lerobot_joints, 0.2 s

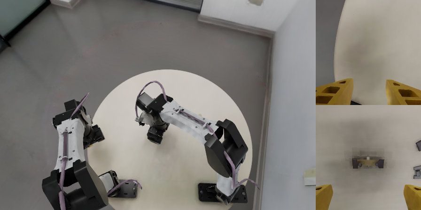R joints 48 113 89 -68 1 -20, 241 41 77, -1 -3 -100, 93 -36 0, 77. L joints 27 76 51 -66 0 -3, 178 323 85, -1 -1 -100, 51 -86 0, 34. Camera -22 43 835, 46 2 -89, 4 -100 0
{"right_j1.pos": 48.4, "right_j2.pos": 112.7, "right_j3.pos": 88.5, "right_j4.pos": -67.8, "right_j5.pos": 0.8, "right_j6.pos": -19.8, "right_grip.pos": 82, "left_j1.pos": 27.4, "left_j2.pos": 76.2, "left_j3.pos": 51.1, "left_j4.pos": -66.0, "left_j5.pos": 0.4, "left_j6.pos": -3.5, "left_grip.pos": 36}

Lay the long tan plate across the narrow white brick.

{"right_j1.pos": 48.3, "right_j2.pos": 111.8, "right_j3.pos": 88.8, "right_j4.pos": -67.9, "right_j5.pos": 0.7, "right_j6.pos": -20.0, "right_grip.pos": 83, "left_j1.pos": 27.4, "left_j2.pos": 76.2, "left_j3.pos": 51.1, "left_j4.pos": -66.0, "left_j5.pos": 0.4, "left_j6.pos": -3.5, "left_grip.pos": 36}
